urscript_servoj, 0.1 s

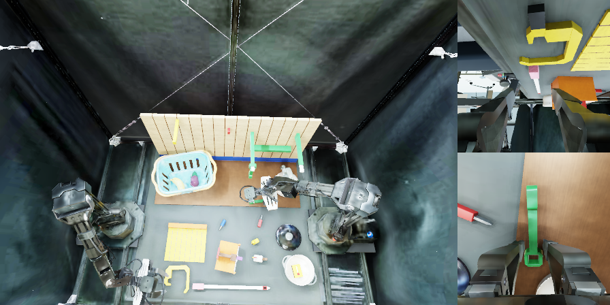R joints -27 4 37 5 45 -38, 131 -183 27, -2 7 -100, 99 16 -1, 25. L joints -70 -7 51 -111 -47 64, -230 230 91, -7 -74 -66, 100 -9 0, 44. Camera -216 12 1228, 44 -1 -90, 2 -100 2
servoj([-0.4677, 0.0770, 0.6382, 0.0793, 0.7878, -0.6601]) # right
rq_move(153) # right
servoj([-1.2240, -0.1285, 0.8917, -1.9385, -0.8224, 1.1127]) # left
rq_move(80) # left

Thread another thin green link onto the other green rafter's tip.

servoj([-0.4479, 0.1105, 0.6270, 0.0815, 0.7522, -0.6558]) # right
rq_move(149) # right
rq_move(78) # left
